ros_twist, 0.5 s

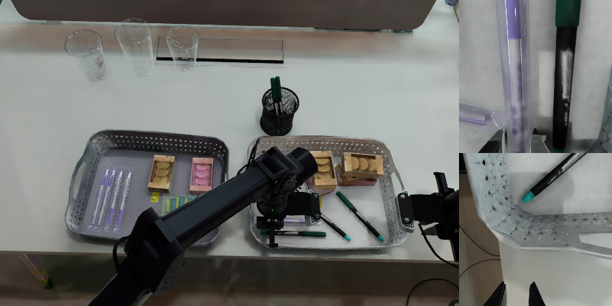R 285 -392 107, -1 14 -99, 100 -3 -1, 16. L 326 -87 16, -1 -6 -100, -100 2 1, 22. Camera 16 5 870, 49 0 -87, 3 -100 1

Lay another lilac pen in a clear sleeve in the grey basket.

right_twist: {linear: {x: 0.000, y: 0.000, z: 0.000}, angular: {x: 0.00, y: 0.00, z: 0.00}}
right_gripper: {position: 0.015}
left_twist: {linear: {x: 0.001, y: 0.000, z: 0.000}, angular: {x: 0.01, y: 0.00, z: 0.00}}
left_gripper: {position: 0.000}
